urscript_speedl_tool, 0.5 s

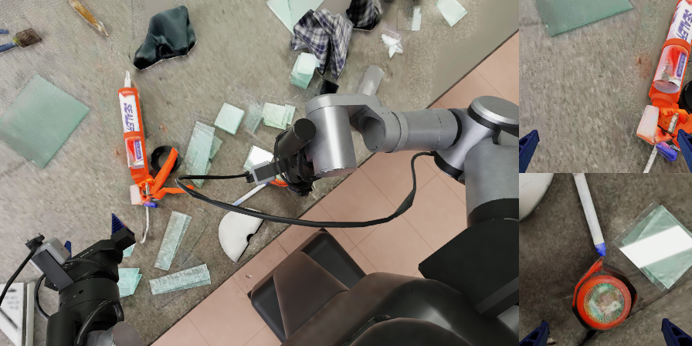R 60 727 110, -24 97 -9, -34 0 94, 80. L -350 617 -31, -43 60 67, 85 2 53, 103. Camera 822, 0 99 14, 100 0 0

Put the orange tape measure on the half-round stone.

speedl(in_tool([-0.002, -0.007, 0.025, 0.05, -0.17, -0.24]), a=5) # right
rq_move(60) # right
speedl(in_tool([0.000, 0.000, 0.000, 0.00, 0.00, 0.00]), a=5) # left
rq_move(0) # left
